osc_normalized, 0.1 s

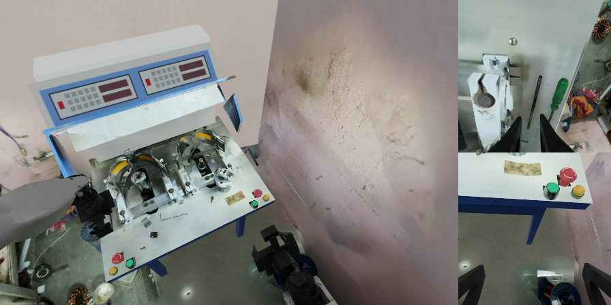R 388 -61 80, 73 23 -64, 41 -90 14, 89. L 485 491 78, 11 8 -99, -55 84 1, 17. Base. Camera 158 60 825, 63 0 -78, 0 -100 0

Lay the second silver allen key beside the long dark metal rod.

[0.000, 0.000, 0.000, 0.000, 0.000, 0.000, -0.98, -0.001, -0.085, 0.036, -0.003, 0.013, 0.166, 0.58, 0.000, 0.000, 0.000]
